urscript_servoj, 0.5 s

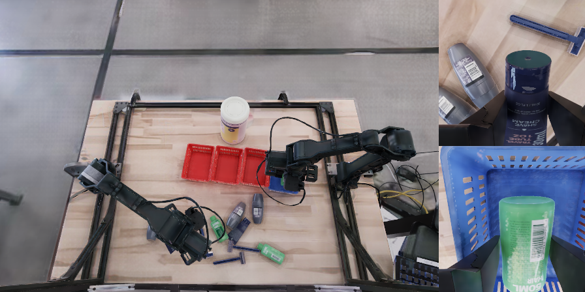R joints -4 83 44 -52 0 -85, 22 -249 45, 1 0 -100, 16 99 0, 38. L joints -32 117 103 -76 0 -66, -214 135 124, 0 0 -100, -83 -56 0, 29. Camera -302 3 1050, 41 1 -91, 0 -100 -1
servoj([-0.0758, 1.4548, 0.7693, -0.9022, 0.0075, -1.4911]) # right
rq_move(133) # right
servoj([-0.5594, 2.0421, 1.7913, -1.3253, 0.0064, -1.1516]) # left
rq_move(162) # left

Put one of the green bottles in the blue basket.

servoj([-0.0770, 1.4880, 0.7220, -0.8218, 0.0077, -1.4922]) # right
rq_move(85) # right
rq_move(198) # left
